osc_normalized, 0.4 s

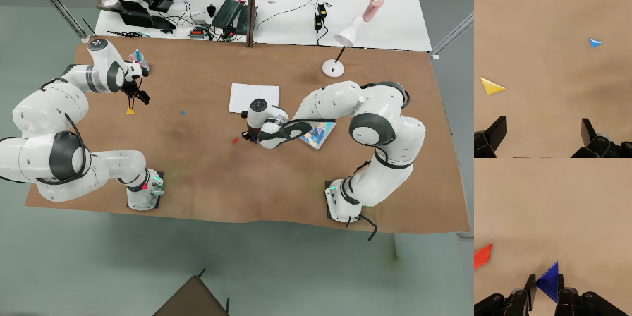R 272 -44 41, 0 0 -100, 23 -97 0, 28. L 370 543 228, 0 0 -100, -37 -93 0, 88. Camera -209 18 1172, 31 2 -95, 6 -100 0

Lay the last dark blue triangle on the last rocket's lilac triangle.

[0.112, -0.486, 0.188, 0.002, -0.002, -0.267, 0.99, 0.000, 0.000, 0.000, 0.000, 0.000, 0.000, -1.00]
